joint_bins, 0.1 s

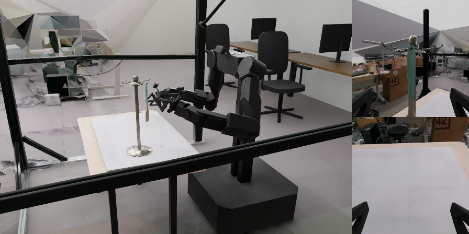R joints 3 21 -15 -105 -26 8 39, 443 -362 141, 93 2 -36, 0 -100 -4, 99. L joints 30 -37 -20 89 53 -29 1, 532 194 343, 65 -68 35, -73 -69 1, 94. Camera 998 1682 802, -32 -88 -34, -94 35 0

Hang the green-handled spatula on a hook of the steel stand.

128 128 128 128 128 128 128 253 128 128 128 128 128 128 128 242
